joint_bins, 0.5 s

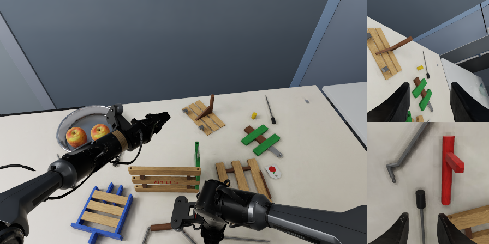R joints 58 97 -58 -11 62 -14, 190 -91 77, 3 -9 -100, 96 -28 5, 27. L joints -14 107 -63 51 -34 -100, 454 25 227, 67 -71 -22, -23 -48 85, 42. Camera 0 7 746, 65 -7 -76, -10 -99 0

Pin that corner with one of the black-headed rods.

127 136 131 128 126 115 69 128 128 128 128 128 128 108
